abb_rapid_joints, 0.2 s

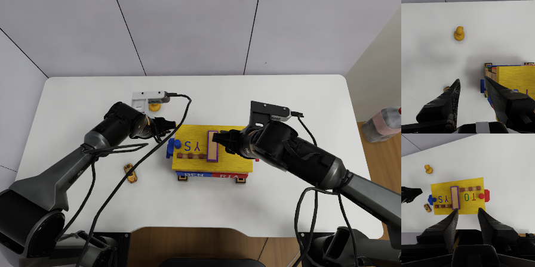R joints 53 84 -73 -15 65 68, 245 -71 250, 36 13 -92, -15 -97 -20, 45. L joints -26 91 -62 9 47 -33, 330 179 157, 31 -3 -95, 4 -100 5, 53. Camera 12 8 854, 40 3 -92, 0 -100 -4
T_ROB_R: MoveAbsJ [53.3,83.9,-73.5,-14.9,65.3,67.7], vmax, fine, tool0;
T_ROB_R: g_MoveTo 44.9;
T_ROB_L: MoveAbsJ [-25.8,91.1,-61.9,9.2,47.3,-33.4], vmax, fine, tool0;
T_ROB_L: g_MoveTo 52.8;

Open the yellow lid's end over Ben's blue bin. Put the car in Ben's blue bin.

T_ROB_R: MoveAbsJ [58.4,90.0,-77.2,-19.8,65.0,67.8], vmax, fine, tool0;
T_ROB_R: g_MoveTo 43.8;
T_ROB_L: MoveAbsJ [-20.2,92.1,-60.6,6.0,48.9,-30.7], vmax, fine, tool0;
T_ROB_L: g_MoveTo 52.7;
